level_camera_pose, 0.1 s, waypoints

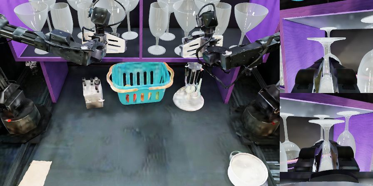R 167 417 764, -38 19 91, -92 1 -39, 8. L -86 413 779, 31 18 93, -95 0 32, 4. Camera 745, 0 66 75, 100 -1 0
R542604441462519591408501461008 L478603445531518593405500532004

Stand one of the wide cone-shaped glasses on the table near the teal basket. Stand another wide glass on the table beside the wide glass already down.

R536608427460519589409502459000 L477607431543519588410498544000
